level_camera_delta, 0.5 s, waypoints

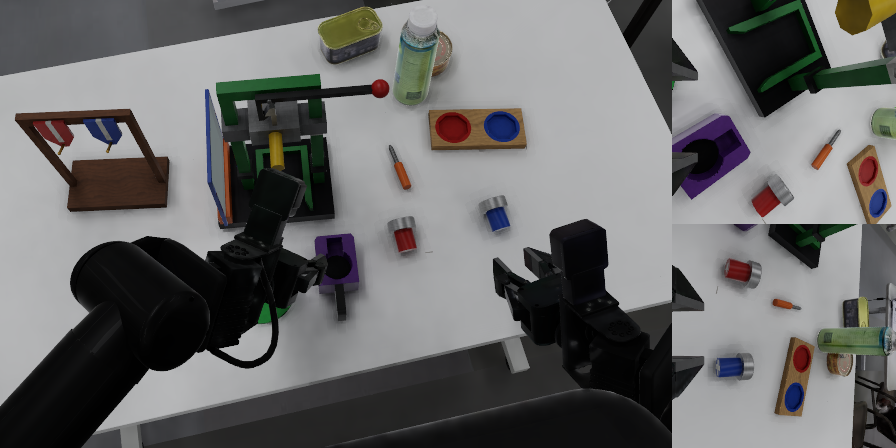R 227 783 277, -25 64 73, 94 0 33, 35. L -52 817 303, 30 81 51, 90 -6 -43, 55. Camera 900, 0 92 39, 100 0 0

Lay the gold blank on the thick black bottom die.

R500500500500500500501 L318534482501528507505
